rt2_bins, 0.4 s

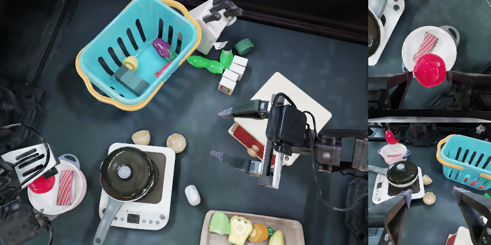R 37 -56 202, 0 93 -38, 100 2 5, 62. L -110 265 123, 0 0 -100, -67 75 0, 51. Camera -102 -25 706, 27 7 -96, 24 -97 0

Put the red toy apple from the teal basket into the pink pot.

0 128 128 128 128 128 128 0 126 128 127 130 128 127 215
